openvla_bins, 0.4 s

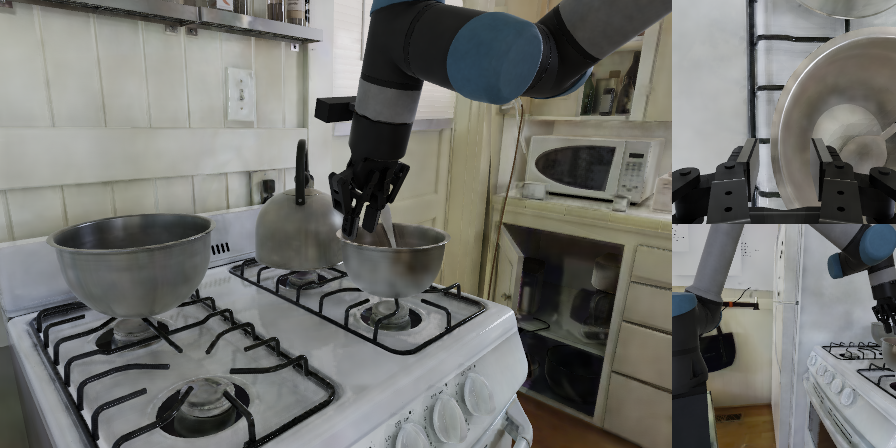R 35 -2 600, -15 86 49, 74 -23 64, 32. Camera 315, 0 -97 -23

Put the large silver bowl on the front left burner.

128 128 128 128 128 128 95
